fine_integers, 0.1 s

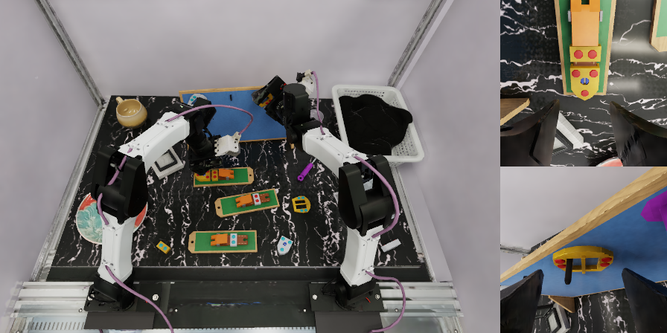R 554 -86 216, 92 28 -29, 0 -71 -71, 83. L 391 114 84, 3 -27 -96, -100 -7 -1, 53. Camera -124 -21 889, 54 -2 -84, 0 -100 2
55431,-8614,21579,-20346,5554,-13267,8336,39081,11376,8426,21524,-20136,3044,5277

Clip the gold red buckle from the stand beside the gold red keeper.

55503,-8239,21464,-20382,5558,-13241,8396,39077,11378,8422,21541,-20121,3049,5328
